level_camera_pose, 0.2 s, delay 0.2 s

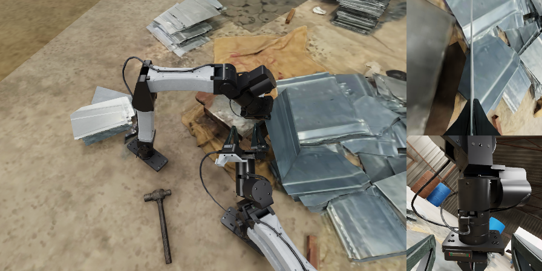R 124 537 394, 0 -48 88, 72 -61 -33, 76. L 226 603 494, 66 74 10, 71 -57 -42, 2. Camera 886, 0 82 57, 100 0 0
R531634348500452588572439467076 L556651374566574510571443458002

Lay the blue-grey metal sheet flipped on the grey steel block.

L559643372572569507565437458000
